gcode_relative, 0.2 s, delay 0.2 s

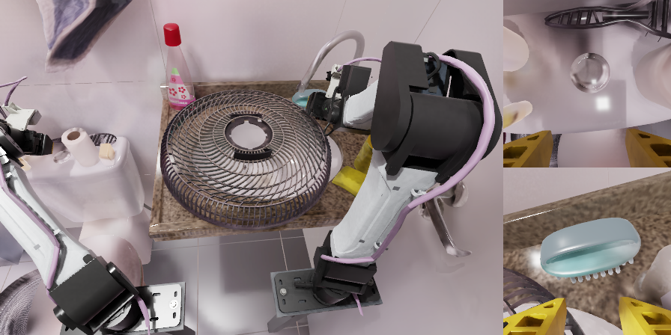R 458 -288 75, 83 -5 -55, -16 -98 -15, 36. L 460 530 -59, 40 -1 -92, -6 -100 -2, 50. Camera -87 0 553, 58 -11 -81, -11 -99 6

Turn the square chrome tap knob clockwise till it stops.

T1 G91 G1 X-7.7 Y-6.2 Z-1.7 A-1.2 B1.6 C-2.3 S35.5
T2 G91 G1 X-0.3 Y0.1 Z-0.6 A-0.1 B-0.2 C0.0 S58.7
